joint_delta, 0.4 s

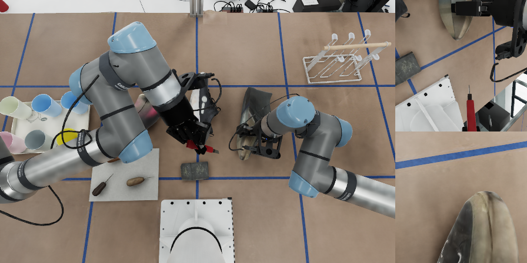R joints 27 -75 112 -79 109 -96, 348 -212 64, 2 12 -99, 21 97 12, 88. L joints -35 -133 -107 -93 -154 -60, 260 -12 301, -54 -43 -72, -18 -78 60, 11. Camera 150 0 859, 27 -1 -96, -1 -100 1

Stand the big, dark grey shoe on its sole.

R497501490509497503499 L500500500500500500489
